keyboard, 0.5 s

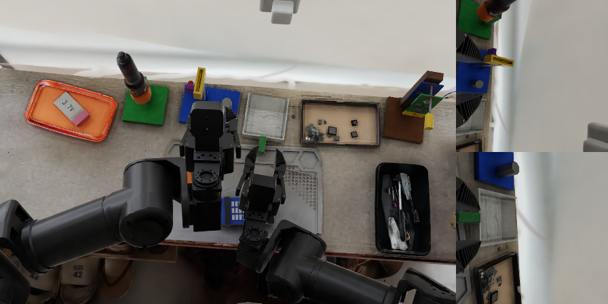R 85 1087 284, 16 42 89, 99 0 -17, 37. L -26 899 312, 3 62 78, 100 0 -4, 39. Camera 1155, 0 97 26, 100 0 0

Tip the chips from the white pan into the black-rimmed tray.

R> d20 r56 s28 z34
